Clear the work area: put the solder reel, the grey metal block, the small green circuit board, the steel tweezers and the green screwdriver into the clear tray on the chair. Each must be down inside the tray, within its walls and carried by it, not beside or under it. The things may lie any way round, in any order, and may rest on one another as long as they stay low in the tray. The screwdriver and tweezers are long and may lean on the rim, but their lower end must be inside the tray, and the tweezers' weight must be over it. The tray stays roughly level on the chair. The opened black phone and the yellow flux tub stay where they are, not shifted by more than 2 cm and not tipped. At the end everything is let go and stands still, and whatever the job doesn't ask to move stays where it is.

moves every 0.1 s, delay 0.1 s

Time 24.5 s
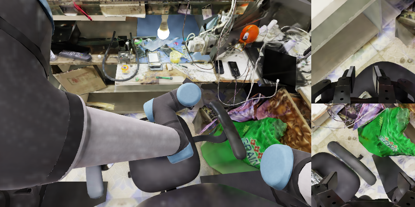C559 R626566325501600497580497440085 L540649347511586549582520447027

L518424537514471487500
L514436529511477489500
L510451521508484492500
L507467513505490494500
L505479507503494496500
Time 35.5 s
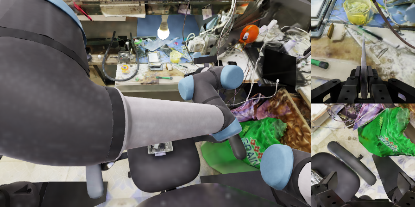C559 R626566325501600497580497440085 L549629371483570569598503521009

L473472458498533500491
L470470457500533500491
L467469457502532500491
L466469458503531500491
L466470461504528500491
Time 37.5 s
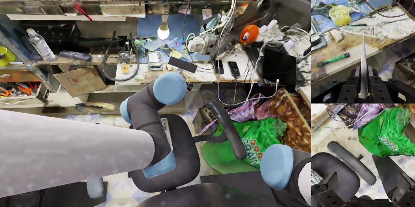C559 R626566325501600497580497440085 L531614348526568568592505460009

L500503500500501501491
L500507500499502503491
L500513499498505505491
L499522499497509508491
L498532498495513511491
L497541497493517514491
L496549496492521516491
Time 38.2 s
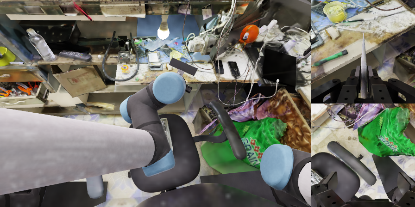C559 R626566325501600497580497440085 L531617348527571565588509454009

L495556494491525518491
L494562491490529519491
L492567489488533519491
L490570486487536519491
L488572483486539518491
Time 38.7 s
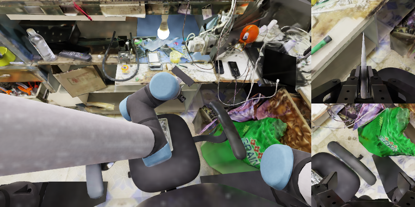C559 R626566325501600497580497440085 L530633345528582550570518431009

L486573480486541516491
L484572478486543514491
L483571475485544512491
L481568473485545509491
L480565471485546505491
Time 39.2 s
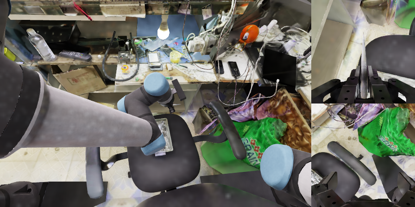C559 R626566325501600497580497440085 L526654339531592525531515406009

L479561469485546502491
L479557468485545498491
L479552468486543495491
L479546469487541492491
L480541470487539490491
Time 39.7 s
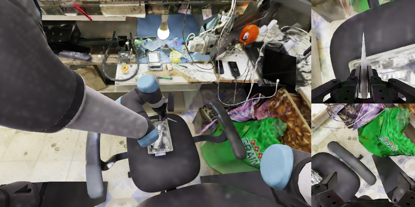C559 R626566325501600497580497440085 L520671329534594495484501401009

L481536471488536488491
L482531473489534486491
L483526475490530485491
L484522478492527484491
L485518480493523485491
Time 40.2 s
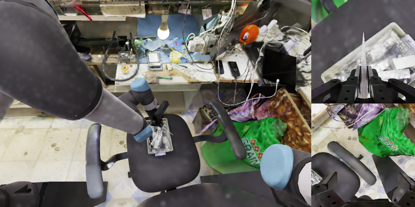C559 R626566325501600497580497440085 L515680320539587470448494415009

L487515483494519486491
L489513487495516488491
L491510490496512490491
L493509493497508493491
L495507496498505495491
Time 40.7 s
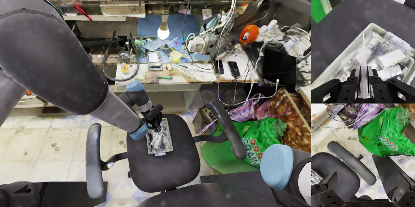C559 R626566325501600497580497440085 L512683315544579457431498427009

L496506498499503498491
L497505499
L497504500
L498504501
L498504501
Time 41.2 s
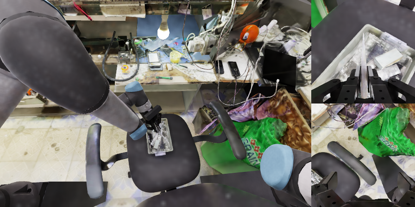C559 R626566325501600497580497440085 L511684314544577455429500430009

L498503501
L499502500
hold
hold
hold
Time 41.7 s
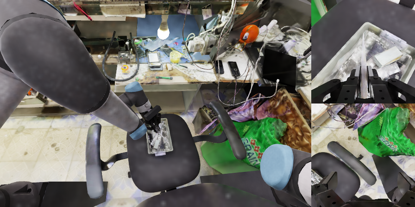C559 R626566325501600497580497440085 L511685315544577454429499430009

hold
L500505500
L500509500
L501511500
L501513500
L501514500
L501514500
L501511500
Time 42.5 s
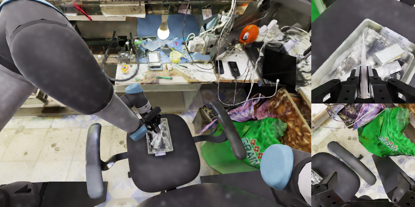C559 R626566325501600497580497440085 L511688315544577454429499430009

L501510500
L501510500
L500509500
L500507500
L500504500
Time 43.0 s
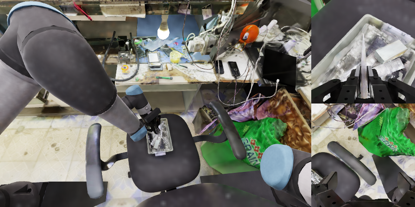C559 R626566325501600497580497440085 L511691315544577454429499430009

L501502500500500499514
L501501500500500499509
L501500500500500499509
L501500500500500500509
hold
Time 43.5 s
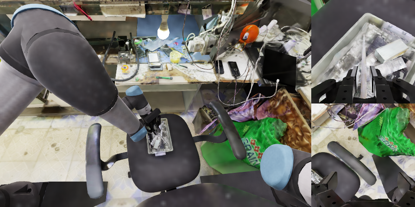C559 R626566325501600497580497440085 L511692315544577454429500430018

hold
hold
hold
hold
hold
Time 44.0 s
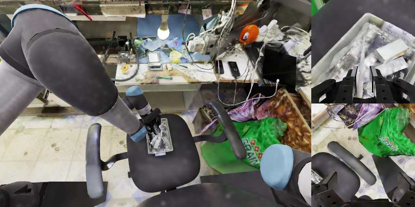C559 R626566325501600497580497440085 L511693315544577454429499430018

hold
L500494500
L500488500
L500482500
L500479500
L500482500500500499510
L500487500500500499510
L500491500500500499510
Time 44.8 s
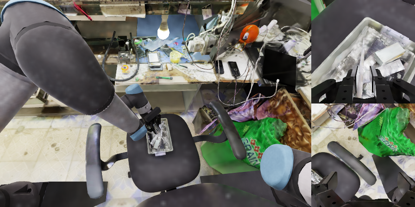C559 R626566325501600497580497440085 L511689315544577454429499430018

L500495500500500499510
L500496501
L500497501
L500498501
hold
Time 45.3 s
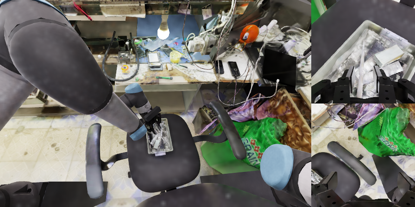C559 R626566325501600497580497440085 L511687315544577454429499430028

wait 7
L503496506500498502500
L511481524502494505500
L522457548504487510500
L530427574506479515500
L533397593508471518500
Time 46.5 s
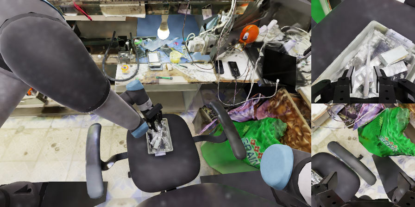C559 R626566325501600497580497440085 L513683320544579457432498427028

L526411577507476515500
L521394580508473515500
L513386576508472514500
L508407558507477511500
L503407553506478510500
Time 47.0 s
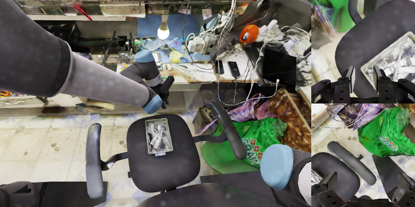C559 R626566325501600497580497440085 L521654344539589475455495411028

L500424540505482507500
L499446527504488505500
L499464517502492503500
L499480509501496502500
L500489505
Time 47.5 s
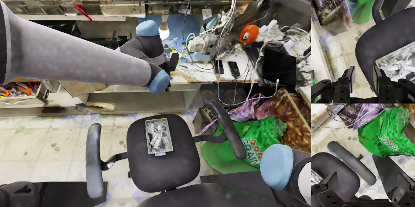C559 R626566325501600497580497440085 L522634355536592486471497404028

L500494503
L500496502
L500498501
hold
hold
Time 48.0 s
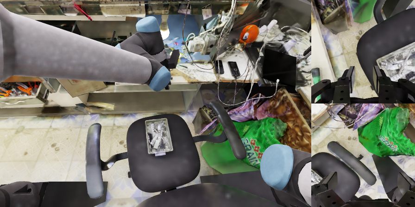C559 R626566325501600497580497440085 L522632356535593487472497404028

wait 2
L494500519502494503500
L482499555505482510500
L474498573507476513500
L477500564506478512500
L482502546504484509500
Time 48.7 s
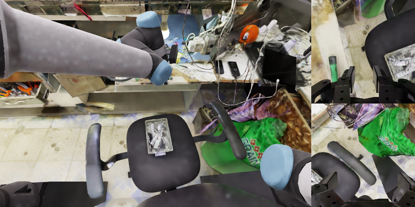C559 R626566325501600497580497440085 L519631366531595494482499402028

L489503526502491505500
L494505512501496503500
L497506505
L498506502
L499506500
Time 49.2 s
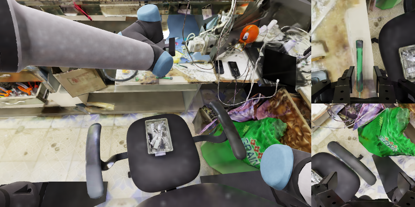C559 R626566325501600497580497440085 L516630375526597500493502400028

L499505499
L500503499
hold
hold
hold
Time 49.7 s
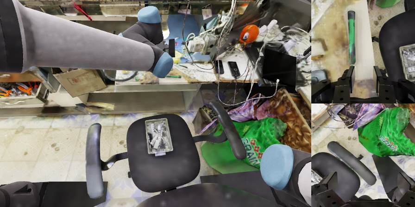C559 R626566325501600497580497440085 L516632375525597500493502400028

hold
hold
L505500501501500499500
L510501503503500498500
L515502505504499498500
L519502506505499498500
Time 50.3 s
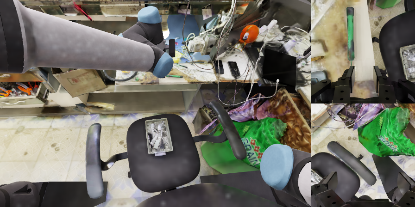C559 R626566325501600497580497440085 L516632375526597500493502400028

L522503506505499498500
L523503507505500497500
L523503507506500497500
L523503507506500497500
L523504507506500497500
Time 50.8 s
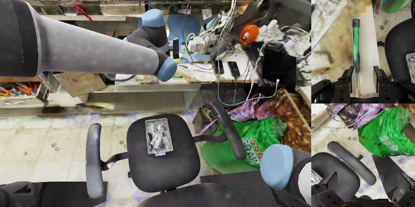C559 R626566325501600497580497440085 L522633377528596505494507400028

L523504507506500497500
L522506506505500497500
L520507506505500498500
L516509504503500498500
L512511503
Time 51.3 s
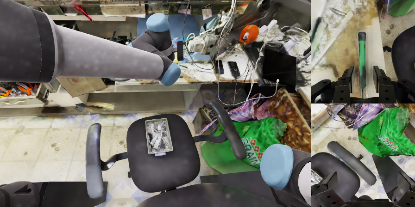C559 R626566325501600497580497440085 L528634379531594510494513401028

L509510502
L506509502
L505508501
L504507501
L503505501
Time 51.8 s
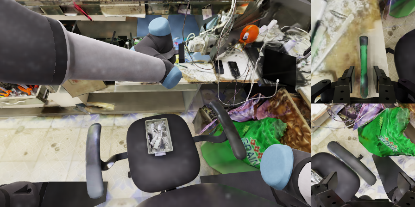C559 R626566325501600497580497440085 L530637380532594511494514401028

L503503500
L503501500
L502500500
L502500500500500500473
L502500500500500500473
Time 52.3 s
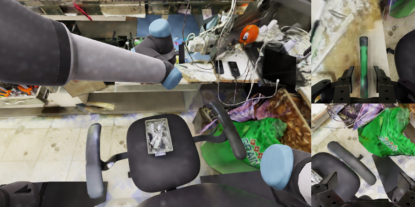C559 R626566325501600497580497440085 L530638380532594511494514401028

L501500500500500500473
hold
L500500500500500500487
L499500500500500500488
L499500500500500500488
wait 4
L499496497
L500492495
L500488493
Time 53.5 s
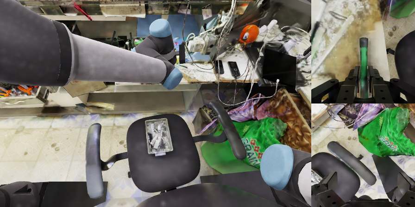C559 R626566325501600497580497440085 L531638380532594512494514401012

L500484491
L501481490
L501479489
L502477488
L502477487
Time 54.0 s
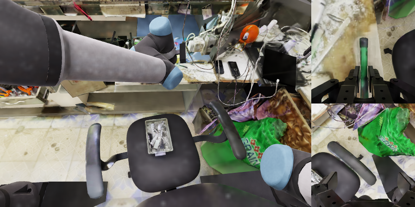C559 R626566325501600497580497440085 L531635377532594511494514401012

L502476487
L502476486
L501476486
L501476486
L501476486
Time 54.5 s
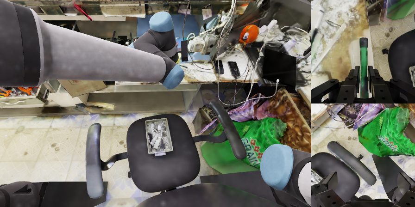C559 R626566325501600497580497440085 L531629373532594511494514401012

L502476486
L502476486
L502477486
L501481489
L501486493
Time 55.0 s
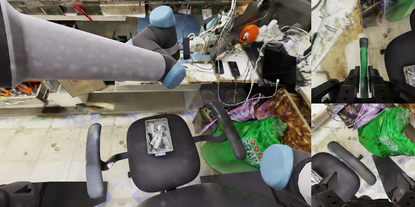C559 R626566325501600497580497440085 L531624370532594511494514401012

L501490496
L501493497
L501494498
L501495499
L500495499
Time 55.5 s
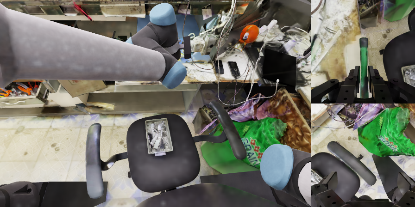C559 R626566325501600497580497440085 L531622368532594511494514401012

L500496500
L500498500
hold
hold
hold
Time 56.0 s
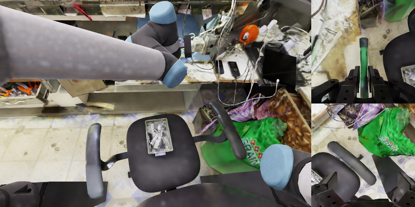C559 R626566325501600497580497440085 L531620368532594512494514401012

L500502500500499501490
L501506498499497501490
L502511495498494501490
L503517491497491501490
L503526487496487501490
L504534483495484502490
L504541480494480502490
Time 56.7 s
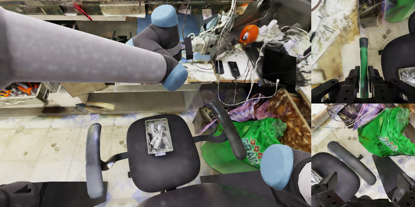C559 R626566325501600497580497440085 L532623366531594512501512401012

L504548476493476502490
L503553473493473502490
L502557469492470503490
L501560467492468503490
L500563464492466503490
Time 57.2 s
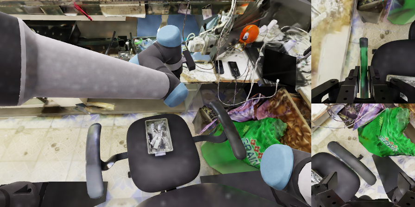C559 R626566325501600497580497440085 L533636359526596513526506404012

L498565462493464503490
L496566460494463503490
L494566459494462503490
L491565458495461502490
L489564458496461502490
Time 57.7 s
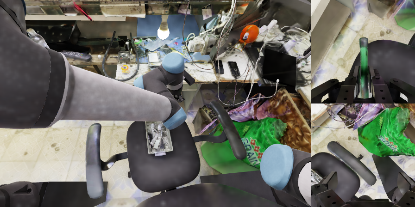C559 R626566325501600497580497440085 L533653348518597514559501420012

L487563459497461502490
L485561459498461502490
L483558460499462502490
L482555462499463501490
L481551464500465501490
